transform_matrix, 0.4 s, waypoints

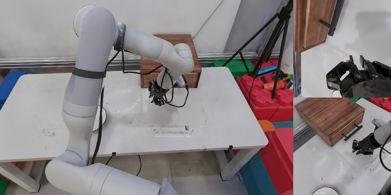R 500 28 89, 22 34 -92, -64 -66 -39, 27. Camera -122 -175 829, 63 24 -74, 35 -94 0
matrix: 0.735 -0.643 0.217 0.500 -0.674 -0.657 0.337 0.028 -0.074 -0.393 -0.916 0.089; gripper: 0.027

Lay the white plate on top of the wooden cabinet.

matrix: 0.945 -0.302 0.127 0.396 -0.319 -0.765 0.560 0.116 -0.072 -0.569 -0.819 0.090; gripper: 0.028
